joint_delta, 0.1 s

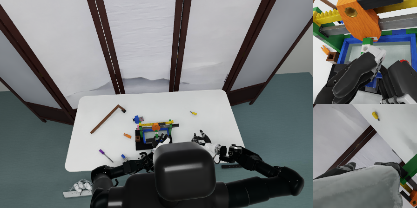R joints 26 -68 32 115 115 -16 -3, 386 -224 157, 99 4 -16, -14 70 -70, 36, tips -18 136 187, -13 184 188, -25 143 149, -46 148 144, -68 151 138. L joints -34 6 -22 -103 -119 -34 -36, 403 25 83, 71 40 -58, 21 -91 -36, 17, tips 45 121 189, 45 180 194, 49 130 148, 69 134 140, 89 138 129. Camera -104 41 1182, 57 -2 -82, -4 -100 -1

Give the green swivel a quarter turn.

R500500500500500500500504t500500500i500499500 L498500503501502499500526t500500500i500501500m500500500
